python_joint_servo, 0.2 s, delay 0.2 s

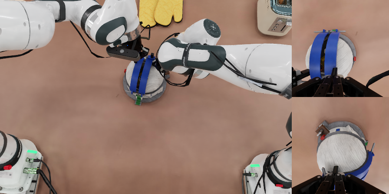R joints -86 -15 137 -129 61 158 104, 390 -33 176, 11 47 -87, -98 22 0, 1. L joints -50 16 1 -113 -7 131 149, 396 49 195, -5 -10 -99, 23 97 -11, 1. Camera -143 -27 1090, 38 3 -92, 6 -100 0
right.servo_j([-1.505, -0.256, 2.399, -2.248, 1.067, 2.749, 1.815])
right.gripper.move(0.001)
left.servo_j([-0.870, 0.276, 0.012, -1.964, -0.119, 2.285, 2.597])
left.gripper.move(0.001)

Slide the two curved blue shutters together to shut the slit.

right.servo_j([-1.503, -0.250, 2.399, -2.248, 1.072, 2.751, 1.810])
left.servo_j([-0.871, 0.305, 0.015, -1.943, -0.095, 2.291, 2.578])
